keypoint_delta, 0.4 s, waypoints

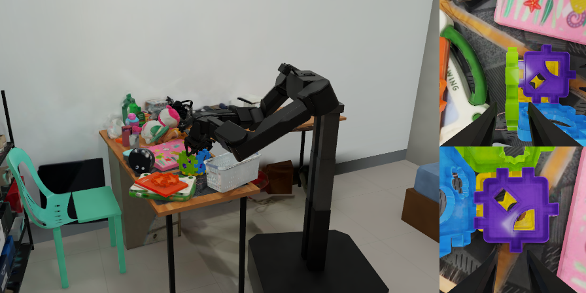R -97 749 1923, -22 89 -39, -82 4 57, 34. L -140 689 1797, -33 92 22, 55 0 84, 36. Camera 809, 0 34 94, 100 0 0

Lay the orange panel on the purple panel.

R487418491496500499489497504 L523443474497498504493498496
